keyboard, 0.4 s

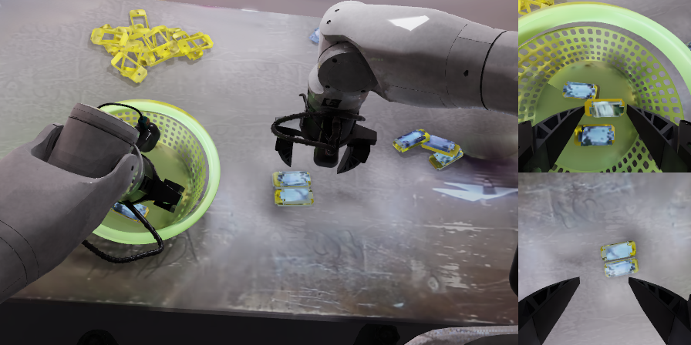R 197 808 482, 4 100 -9, -99 5 11, 75. L -61 826 424, 19 92 34, 92 -4 -40, 76. Camera 853, 11 87 49, 99 -13 0

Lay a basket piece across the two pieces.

R> d38 r12 w13 i4 e36 l4 L> f2 w1 x34
